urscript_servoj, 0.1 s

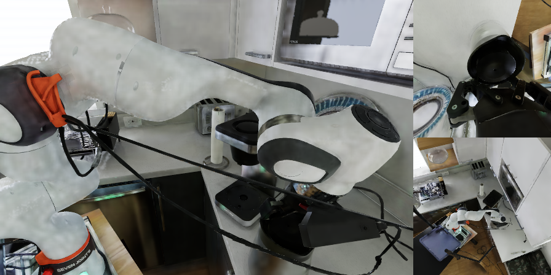R joints -82 18 32 -98 13 105 -111, 421 -430 181, 18 33 -93, -83 56 4, 86. Camera 26 -571 601, 61 66 -44, 72 -69 -2
servoj([-1.4251, 0.3196, 0.5509, -1.7158, 0.2188, 1.8366, -1.9427])
rq_move(5)

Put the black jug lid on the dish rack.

servoj([-1.4391, 0.2676, 0.5560, -1.7312, 0.2601, 1.8325, -1.9727])
rq_move(119)
